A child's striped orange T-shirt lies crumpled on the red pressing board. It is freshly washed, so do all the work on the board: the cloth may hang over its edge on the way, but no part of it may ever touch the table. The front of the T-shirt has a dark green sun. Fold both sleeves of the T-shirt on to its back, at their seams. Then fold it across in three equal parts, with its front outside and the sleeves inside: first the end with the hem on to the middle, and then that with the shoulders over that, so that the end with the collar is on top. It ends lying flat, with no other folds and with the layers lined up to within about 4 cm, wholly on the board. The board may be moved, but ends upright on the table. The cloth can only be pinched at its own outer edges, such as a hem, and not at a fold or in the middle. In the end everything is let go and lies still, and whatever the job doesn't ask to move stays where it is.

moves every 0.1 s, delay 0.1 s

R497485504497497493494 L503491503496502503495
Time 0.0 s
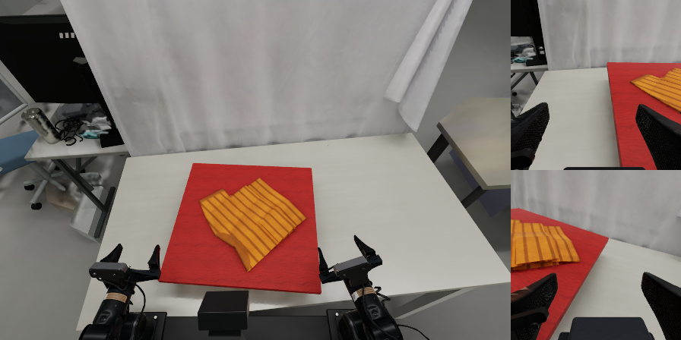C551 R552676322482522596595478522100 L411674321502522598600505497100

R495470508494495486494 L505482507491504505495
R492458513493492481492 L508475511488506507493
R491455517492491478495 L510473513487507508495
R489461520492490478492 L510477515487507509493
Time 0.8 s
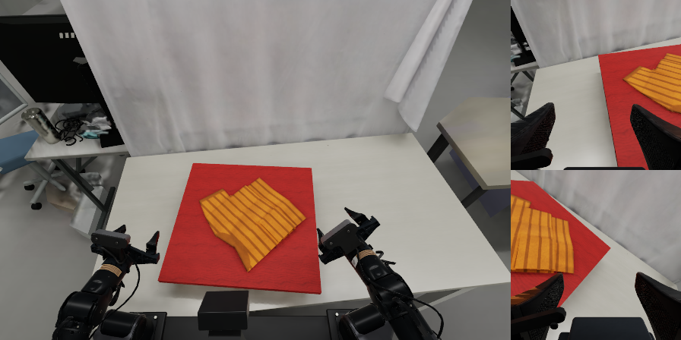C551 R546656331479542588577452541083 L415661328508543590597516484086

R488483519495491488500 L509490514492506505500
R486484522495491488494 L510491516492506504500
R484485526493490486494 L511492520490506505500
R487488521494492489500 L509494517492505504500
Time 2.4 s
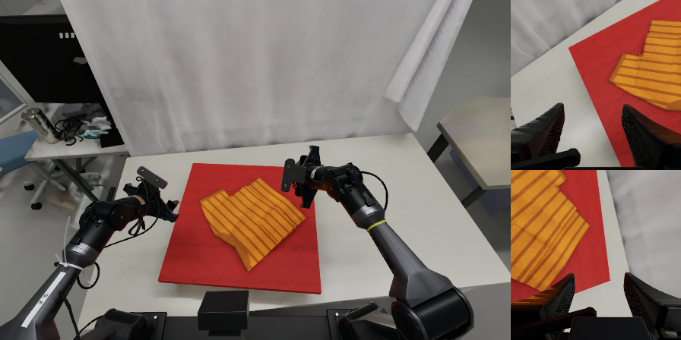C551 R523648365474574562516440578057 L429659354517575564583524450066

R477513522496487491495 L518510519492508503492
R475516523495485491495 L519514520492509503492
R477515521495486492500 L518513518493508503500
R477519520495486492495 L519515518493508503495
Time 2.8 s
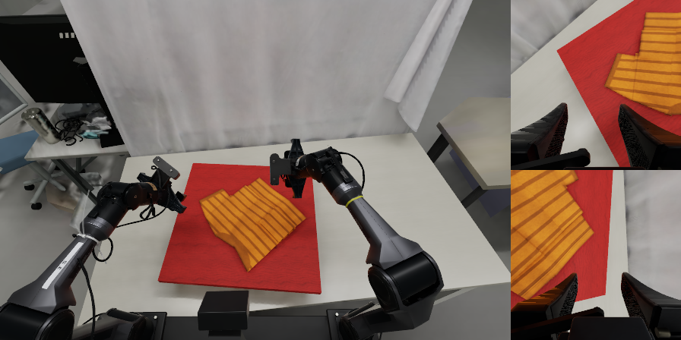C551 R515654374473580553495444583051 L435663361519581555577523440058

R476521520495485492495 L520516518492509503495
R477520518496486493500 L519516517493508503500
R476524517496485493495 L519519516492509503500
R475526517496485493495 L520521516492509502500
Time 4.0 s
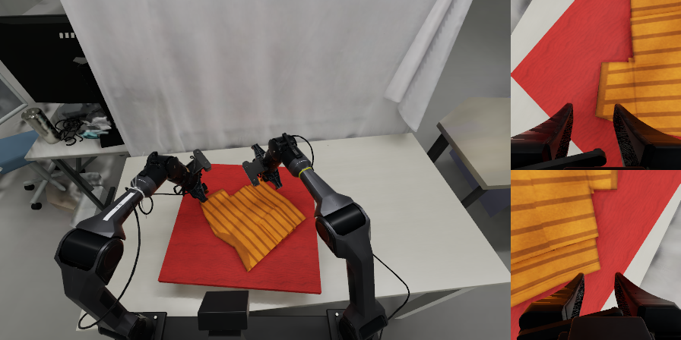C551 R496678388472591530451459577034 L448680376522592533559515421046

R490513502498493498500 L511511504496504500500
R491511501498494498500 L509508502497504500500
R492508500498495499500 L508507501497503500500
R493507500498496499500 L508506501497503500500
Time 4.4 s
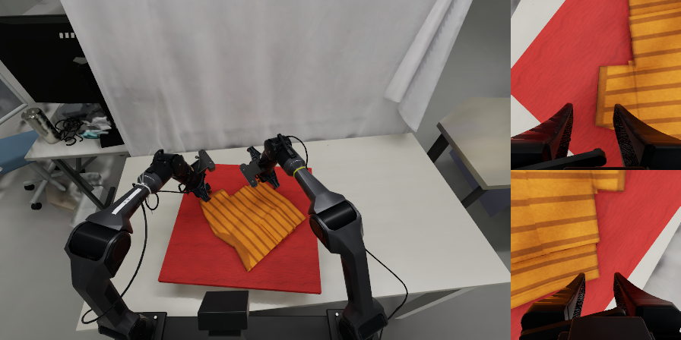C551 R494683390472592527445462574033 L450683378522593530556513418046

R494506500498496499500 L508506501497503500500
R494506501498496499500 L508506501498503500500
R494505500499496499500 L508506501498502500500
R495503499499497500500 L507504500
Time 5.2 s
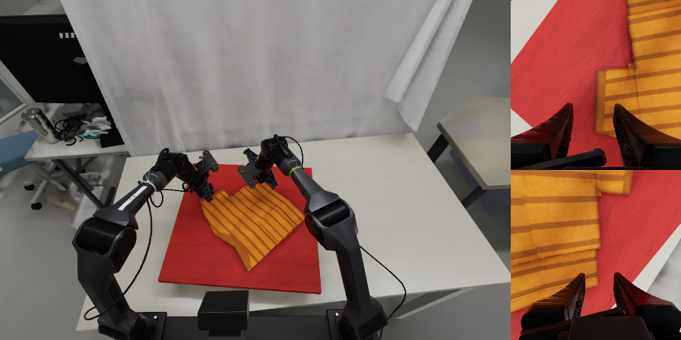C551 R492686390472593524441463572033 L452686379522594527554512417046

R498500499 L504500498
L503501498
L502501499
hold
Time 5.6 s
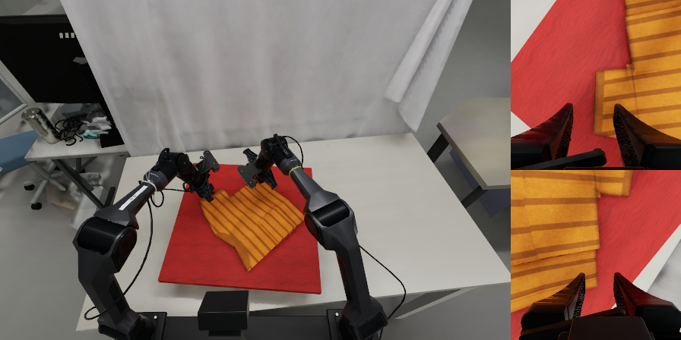C551 R491686390472593524441464572033 L452686379522594526554511416046

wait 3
R499503500 L501503500
R499505501 L502506500
R499506501 L502506501
R498508502 L502508501
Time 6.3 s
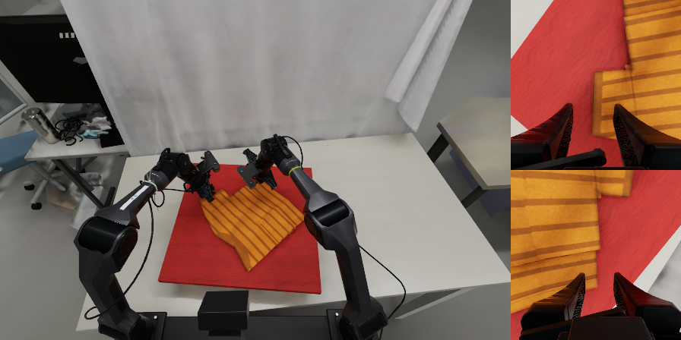C551 R491686390472593523441464572033 L453686379522594526553510416046

R497509503 L501509502
R498509503 L501508502
R498509503 L501510502
R498509503 L502511501
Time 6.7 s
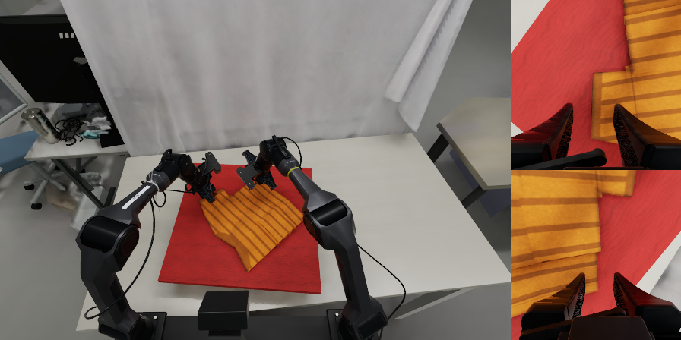C551 R490688391472593523441464572033 L454688379522594525553510416046

R498509503 L501510501
R499510502 L501510501
R499511501 L500510501
R499510501 L500509501
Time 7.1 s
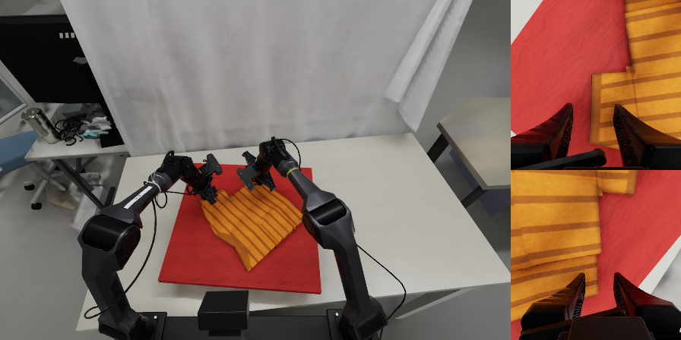C551 R490690391472593523441464572033 L454691379522594525553510416046

R499510501 L500510501
R499511501 L500511501
R500509501 L500510500
R500510501 L499510500
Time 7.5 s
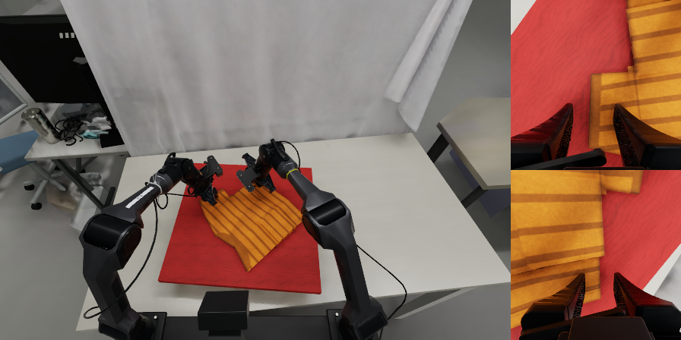C551 R490693391472593523441464572033 L454693379523594525554510416046

R500511501 L499511501
R500510501 L499510501
R500500500 L500500500
L500500500
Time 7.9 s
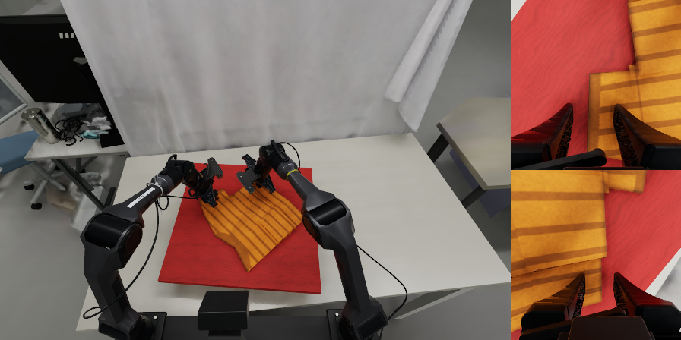C551 R490694391472593523440464572033 L454695379523594525553510416046

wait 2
R500499500 L499497500
R500497500 L499495501
R498498503 L498494501
R497500505 L498493501
R497501505 L497493502
R499503503499500500495 L497495502501500500482
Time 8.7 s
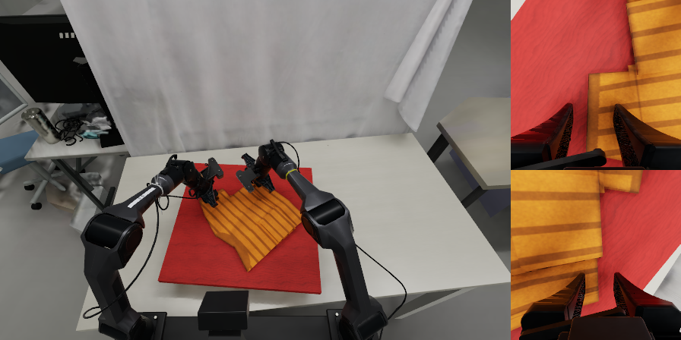C551 R489693392471593524440463571033 L455695379523594525553510416046

R500504501499501500495 L497497501501500500482
R502504499500501499487 L497499501501500500482
R503505497500501499489 L498499501501500500489
R503505497500501500490 L498499501501500500490
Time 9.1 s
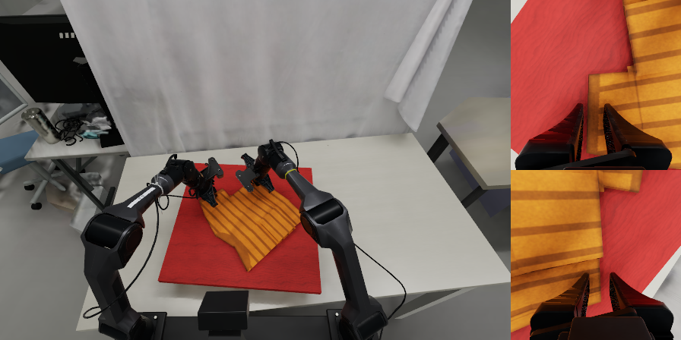C551 R489694392471593523440464571021 L455695379523594525553510416021

R503504498500501500494 L498500501501500500494
R503504499500500500484 L497500501501500500484
R503504498499500499486 L497500501501499500487
R502503497499500499488 L497500501501499500489
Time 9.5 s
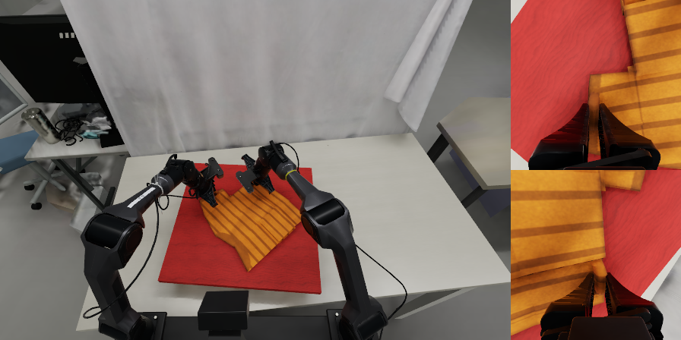C551 R489694392471593524441463571012 L455695379523594525552510415011

R502503497499500499488 L498499501501499500489
R503503498499500499488 L499499501501500500489
R503503498 L499498501
R502503497 L499498501
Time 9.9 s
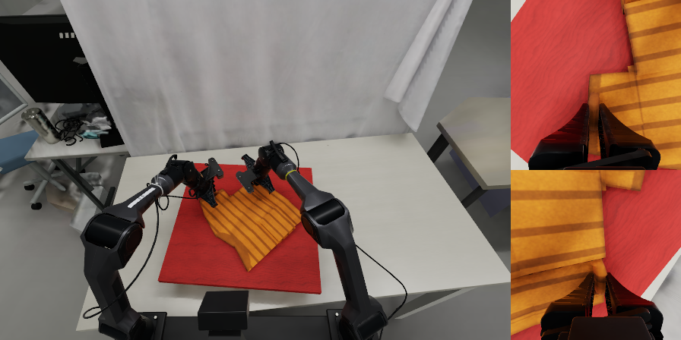C551 R489694392471593524440463571012 L455695379523594525553510416011

R502503497
R502503498
R501502499
R501502499
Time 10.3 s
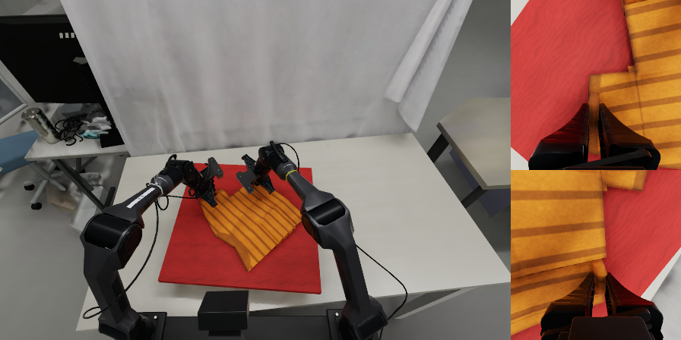C551 R489694392471593524440463571012 L454694379523594526553510416011

R501502499
R501502499
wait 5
R501496500500500501490 L501488499503500503490
R501491500501500501490 L503476497506500507490
R501486500502499501490 L504466496508500510490
R501482501503499502490 L507462495508500512490
R501475502505499503490 L508459494510500512490
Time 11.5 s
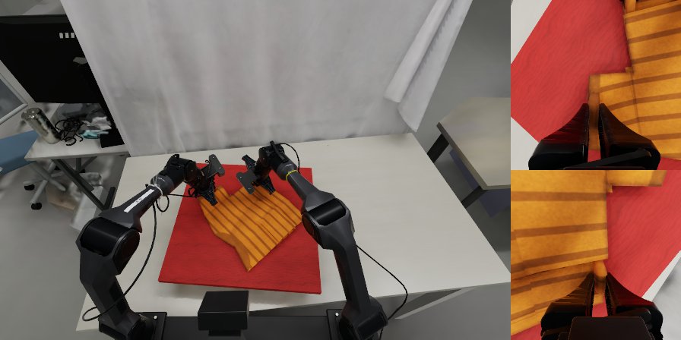C551 R490694391471593523440464571012 L455687379516593533551520417011

R501467505507500504490 L508457493511499513490
R501457507509501506490 L509451491514500514490
R503451509510501507490 L510446490516500514490
R505446510511504508490 L509443492518502514490
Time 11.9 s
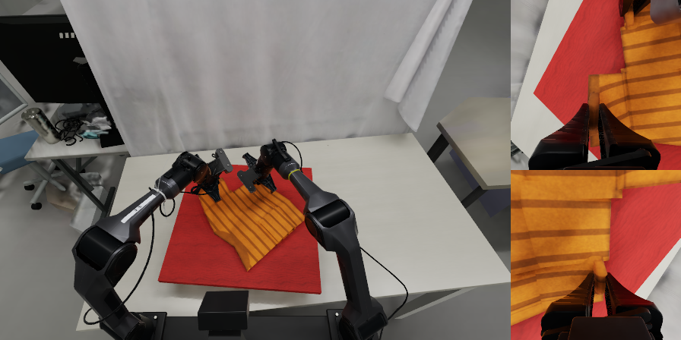C551 R490689390470592525440461570012 L458672377503589545546539420011

R507443511511506508490 L508442495519503513490
R509440512512508508490 L505443500519505512490
R511439512513509508490 L503443503519507512490
R513435514514512508490 L500444507518509512490
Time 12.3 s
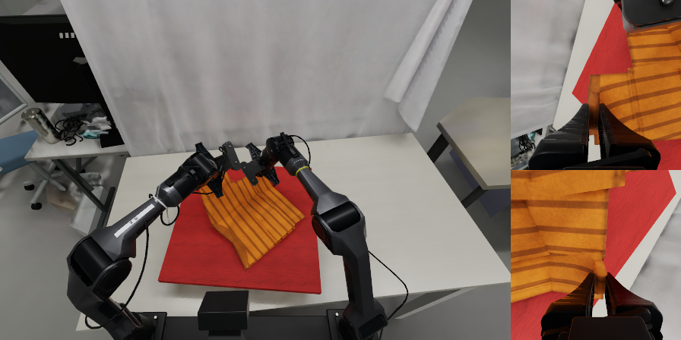C551 R493676391467588533446454570012 L461654376495577563534561429011

R515434515515514508490 L499445510517512512490
R515433514516516508490 L499446514516513512490
R515433513517516508490 L500446516516514512490
R513431513519517509490 L502446519517515510490
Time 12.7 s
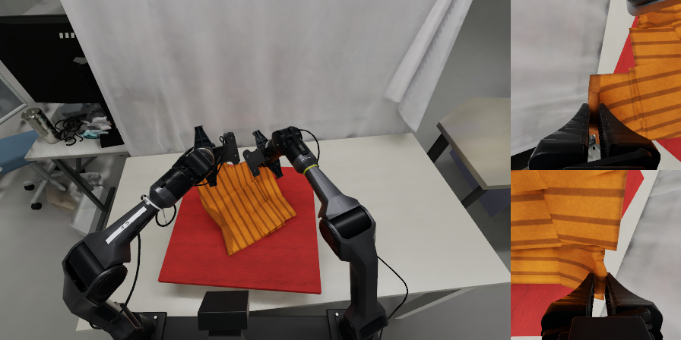C551 R498661393470583547460444573012 L462635380496563578513578438011

R511429512520516509490 L503446521518516509490
R509428511520516509490 L503446522518517508490
R507428509520515509490 L504446522518517507490
R507429509521515509490 L506449522519517505490
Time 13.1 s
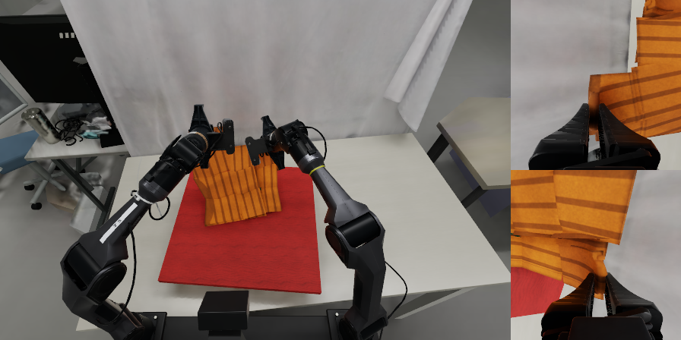C551 R502648395476575561474434571012 L462621386505549587497587451011

R508429509522514508490 L508452523519516504490
R508429509523513508490 L510454523519516503490
R508429508523512508490 L510454523519516503490
R508429508524510507490 L509454523521514501490
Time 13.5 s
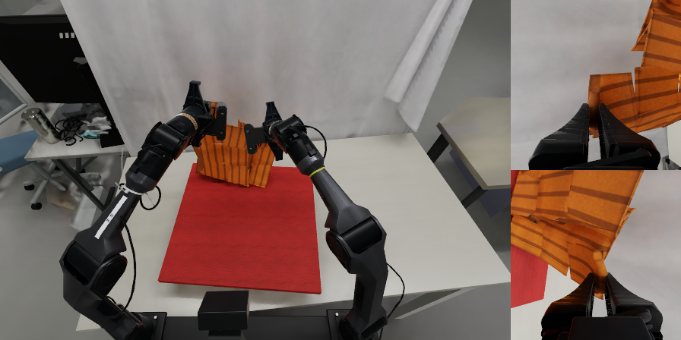C551 R505632398485562577488421561012 L463603395521529593484595474011

R509428507524508507490 L509455522522512500490
R509427506525507506490 L508454521523511498490
R509427505525506506490 L507452520523511498490
R506441502520504505490 L505466513516508498490
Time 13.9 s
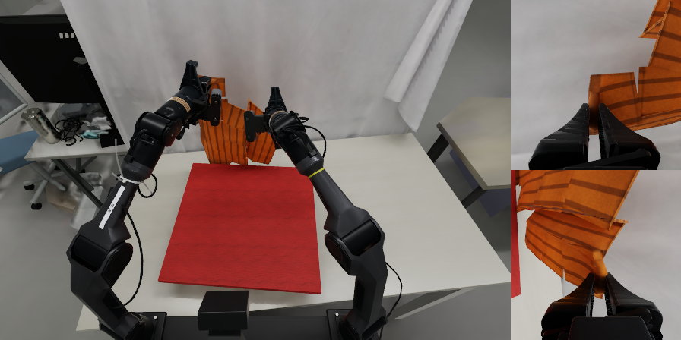C551 R508619401492548587495412548012 L465592401532510594481598495011

R502457500514501505490 L504481506509504498490
R499469498510499504490 L503492502504502498490
R498472498508498504490 L503495501502501498490
R498473498508498504490 L503496501
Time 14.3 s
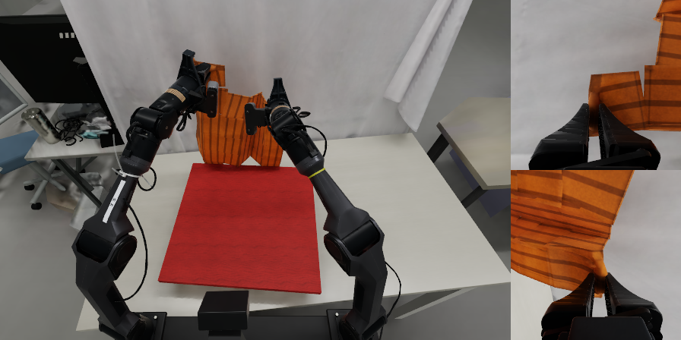C551 R509613402494541591497409541011 L465586403536501593482598506011

R499473498508499504490 L503497501
R499479498506499503490 L503497501
R500484498504499502490 L502497500
R500490498
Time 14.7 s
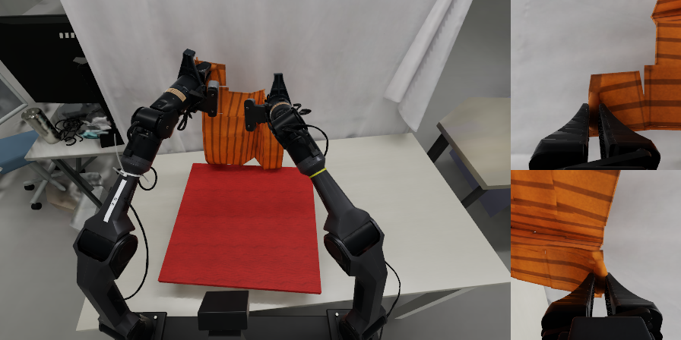C551 R508608402492536593499407536011 L466585404537500593483598507011

R501495499
hold
hold
hold
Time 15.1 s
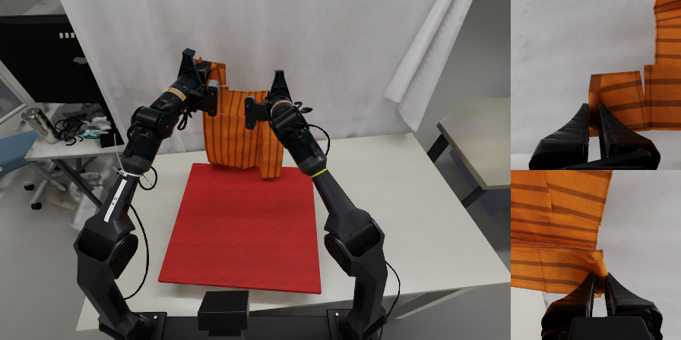C551 R509606401492534594499406535011 L466585404537499593483598507011

hold
hold
hold
hold
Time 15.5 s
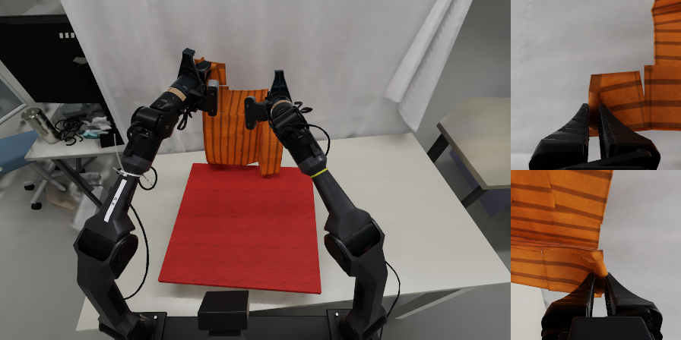C551 R508606401492534593499406534011 L466585404537499593484598507011

hold
hold
hold
hold
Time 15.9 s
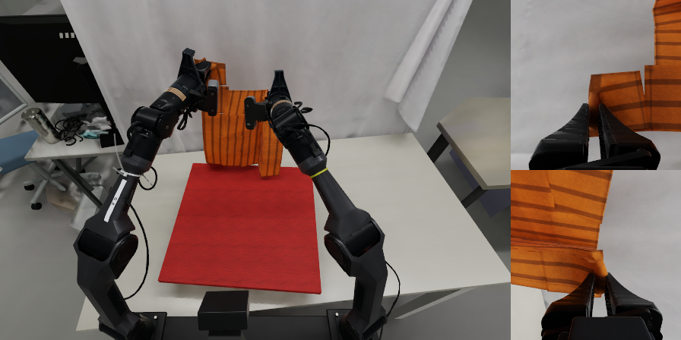C551 R508606401491535593499406535011 L466585404537499593484598507011

hold
hold
hold
hold
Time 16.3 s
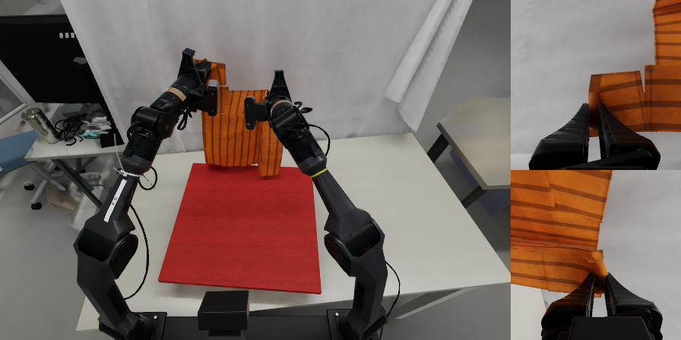C551 R508606401491535593499406535011 L466585404537499593484598507011

hold
hold
hold
hold
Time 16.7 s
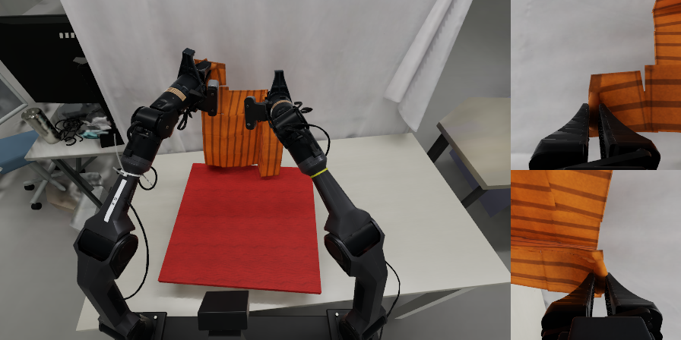C551 R508606401491535593499406535011 L466585404537499593484598507011

hold
hold
hold
hold
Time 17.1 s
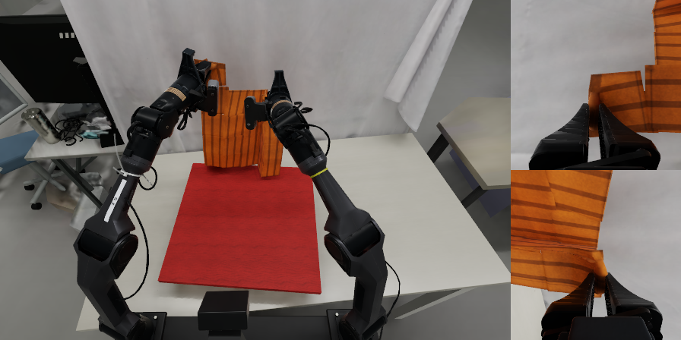C551 R508606401491535593499406535011 L466585404537499593484598507011

hold
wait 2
R508490500504502500490 L493490503506500498490
R517480500507503500490 L486479506511500495490
R524471500510504500490 L480471508515500494490
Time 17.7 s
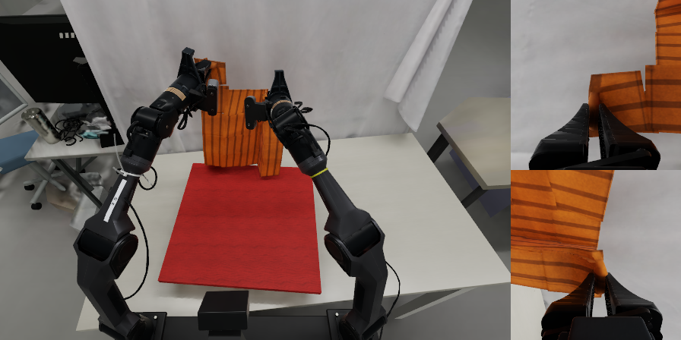C551 R509604401492533594499405533011 L465582404537494592486598512011

R529467501512505499490 L477471509515499494490
R529473501510505499490 L477476507512498495490
R527479501507505499490 L478479504509498496490
R524486501504504499490 L480482501506497497490
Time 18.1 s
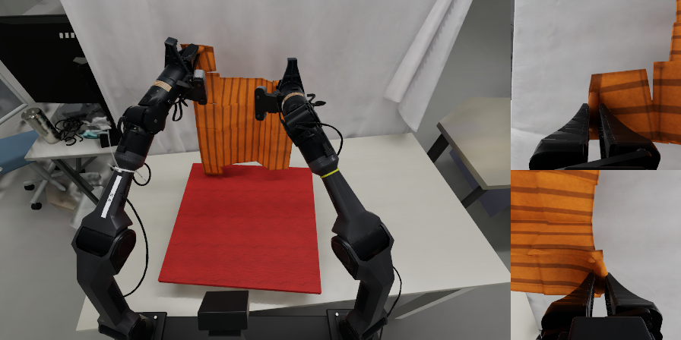C551 R516595401495523597500403523011 L459574407536480591492597524011

R521490501503503499490 L482486499504497498490
R518490500503502499490 L485490499502498498490
R512492499 L489494499
R509495500 L490493498502498499490
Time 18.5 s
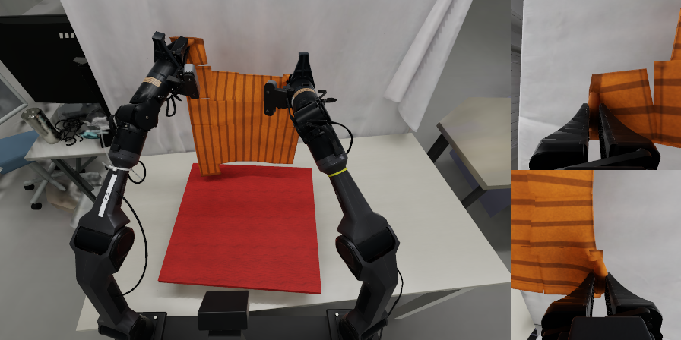C551 R523591401499519598501402519011 L454570407533475591495596528011

R508498501501501500490 L491494497
R509498501 L490493497
R510496500 L488492497
R511496500501502500490 L488491496502498500490
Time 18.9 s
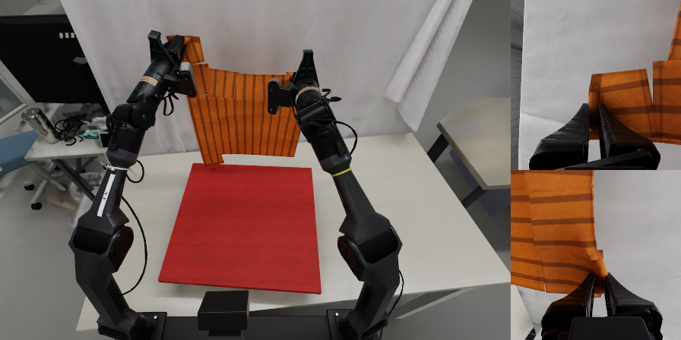C551 R525590401499518598501402518011 L452570407532474591496596529011

R509497500 L491492495
R506498500 L495495496
R505498500 L496495495
R505498500 L496495495
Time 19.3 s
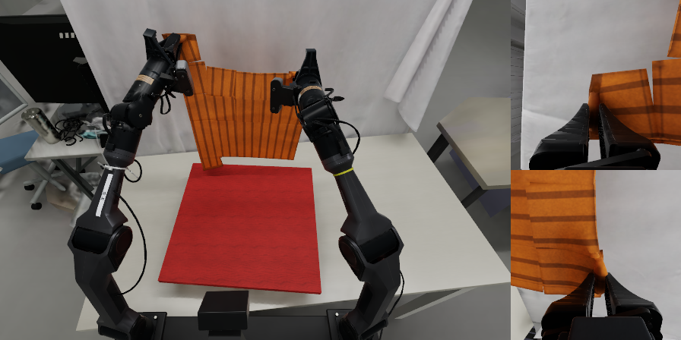C551 R526590401500518598501402518011 L450569407531473591496596529011

R505498500 L496496496
R505498500 L496496496
R504498500 L497497497
R503499500
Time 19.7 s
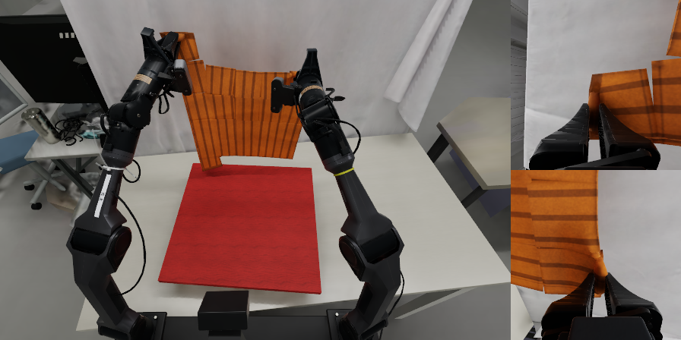C551 R527589401500518598501402518011 L449567406531472591496595530011

L500502500
L500503501
L500503501
L500502501
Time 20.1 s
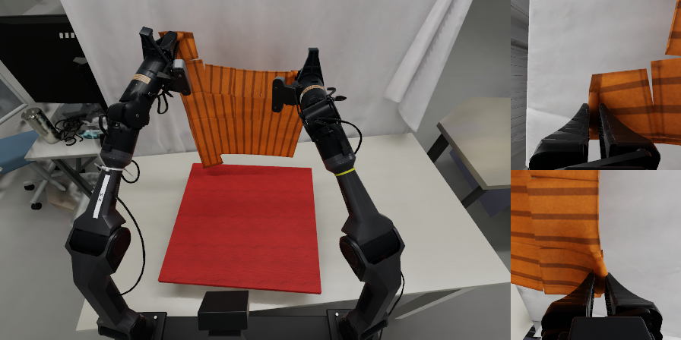C551 R527589401500518598502402518011 L449567406531472591495595530011

hold
hold
hold
hold
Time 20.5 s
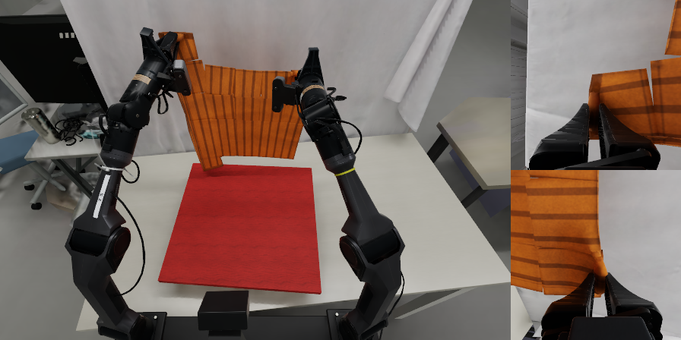C551 R527589401501518598501402518011 L449567406531473591495595530011

hold
hold
hold
hold
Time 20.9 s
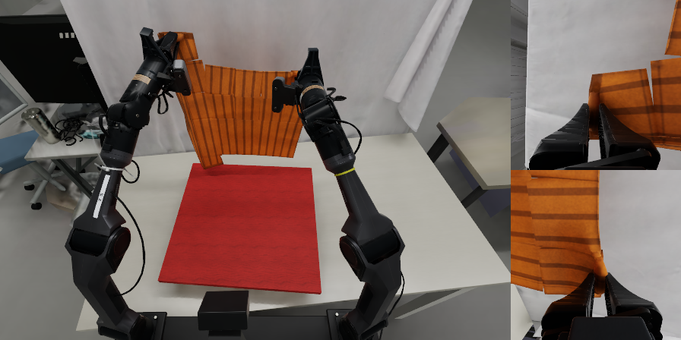C551 R527589401501518598501402518011 L449567406531473591495595530011

hold
hold
hold
hold
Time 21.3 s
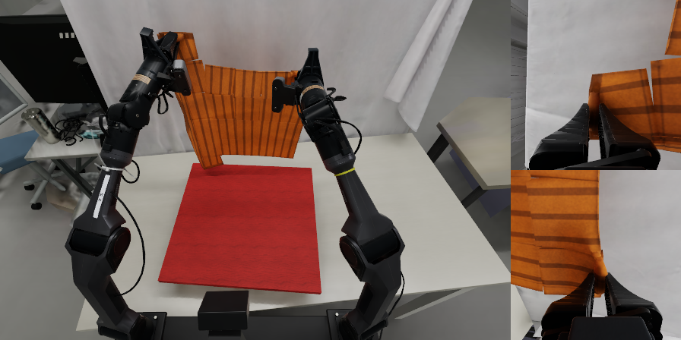C551 R527589401501518598501402518011 L449567406531473591495595530011

hold
hold
hold
hold
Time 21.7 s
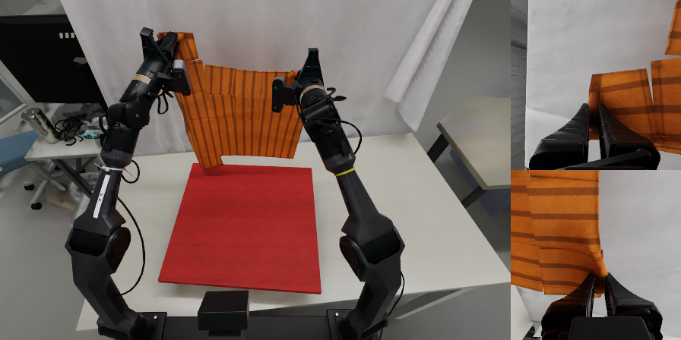C551 R527589401501518598501402518011 L449567406531473591495595530011

hold
hold
hold
hold
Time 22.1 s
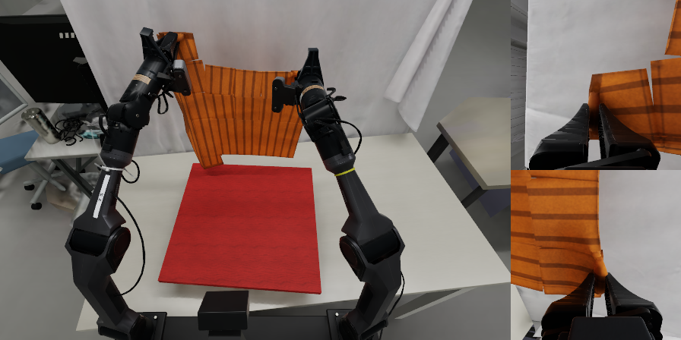C551 R527589401501518598501402518011 L449567406531473591495595530011

hold
hold
hold
hold
hold
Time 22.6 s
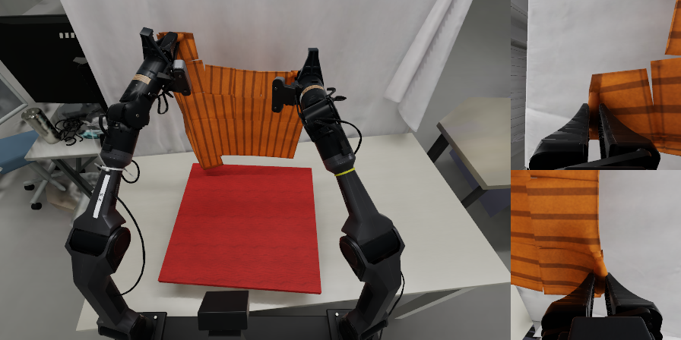C551 R527589401501518598501402518011 L449567406531473591495595530011

hold
hold
hold
hold
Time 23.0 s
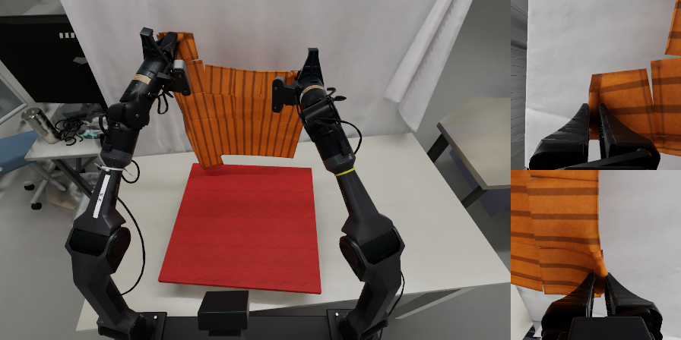C551 R527589401501518598501402518011 L449567406531473591495595530011

R499510490497500500490 L499510489494501504490
R498520479494500500490 L498520478487502508490
R497528473492500500490 L497528472483503510490
R495531471491499501490 L497532470482503510490
